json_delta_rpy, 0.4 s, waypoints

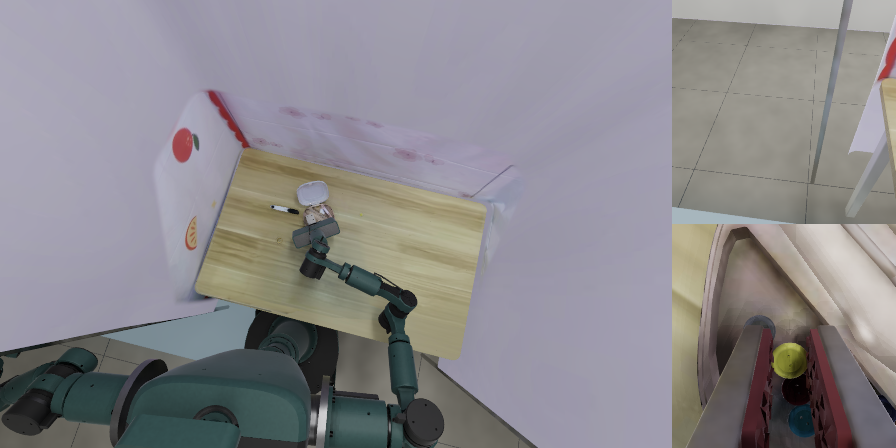R 487 -88 53, 39 19 -90, 43 -90 -1, 9. L 341 487 351, 92 -1 -38, 0 -100 1, 86. Camera 275 -195 1177, 20 2 -98, 9 -100 0

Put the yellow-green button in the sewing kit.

{"right": {"position": {"x": 0.1, "y": 0.2, "z": -3.8}, "rotation": {"roll": -0.1, "pitch": -0.3, "yaw": 0.2}, "grip": 0.05}, "left": {"position": {"x": 0.0, "y": -0.1, "z": -0.1}, "rotation": {"roll": -0.1, "pitch": 0.0, "yaw": 0.0}}}
